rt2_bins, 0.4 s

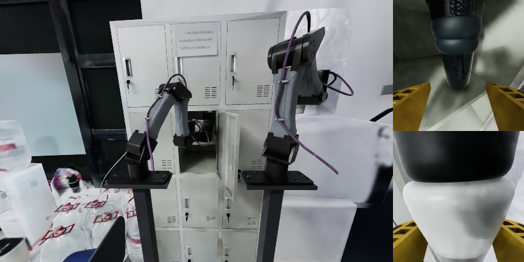R 344 -502 279, 97 -24 3, -24 -97 -3, 83. L 437 -1 56, 87 -49 -6, -49 -87 0, 90. Camera -395 7 274, 97 5 -23, 5 -100 -3

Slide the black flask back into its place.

0 166 118 120 122 129 125 57 128 128 128 128 128 128 7
